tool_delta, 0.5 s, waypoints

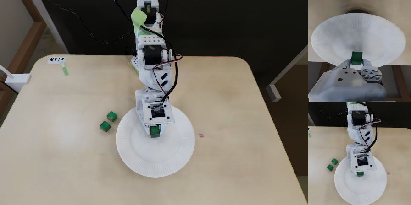R 21 342 150, 5 81 -59, 100 1 10, 19. Camera 456, 3 84 54, 100 -4 0

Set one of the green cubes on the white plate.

R505503509500501500481
